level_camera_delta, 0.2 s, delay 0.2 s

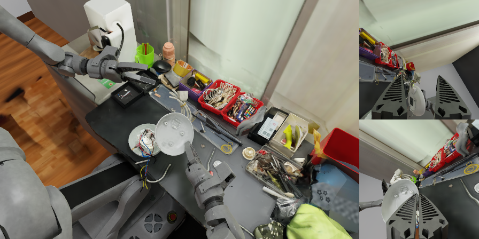R 39 798 425, -27 25 93, 50 86 -8, 4. L -110 680 659, 97 -5 -24, -12 -95 -29, 111. Camera 955, 1 83 56, 100 -1 0

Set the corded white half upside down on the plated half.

R486477512517501517496 L511479441494522493501
